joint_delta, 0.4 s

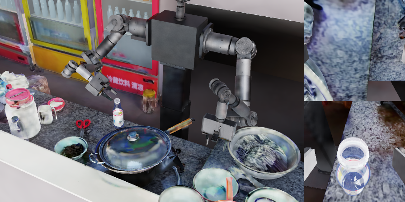R joints 111 -54 -89 -95 96 109 -73, 291 -291 227, -13 80 -58, 99 16 1, 64. L joints -124 -76 113 -114 -36 135 -41, 459 417 257, 2 -2 -100, 1 -100 2, 80. Camera 1718 737 1381, -73 -39 -56, -47 88 0

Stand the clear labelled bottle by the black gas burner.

R484485486500480481485499
